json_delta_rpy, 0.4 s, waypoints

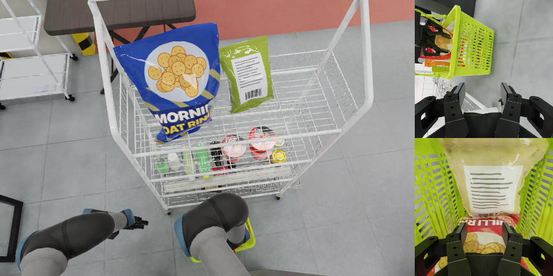R 274 -51 168, 2 -27 -96, 100 8 0, 50. L 374 301 200, -20 -82 -53, -15 56 -81, 50. Camera 152 1 1651, 42 -7 -91, -15 -99 1

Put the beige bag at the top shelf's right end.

{"right": {"position": {"x": 7.4, "y": 22.9, "z": 51.8}, "rotation": {"roll": 6.7, "pitch": 0.2, "yaw": -15.1}}, "left": {"position": {"x": 0.1, "y": 0.0, "z": 0.0}, "rotation": {"roll": 0.1, "pitch": 0.0, "yaw": 0.1}}}
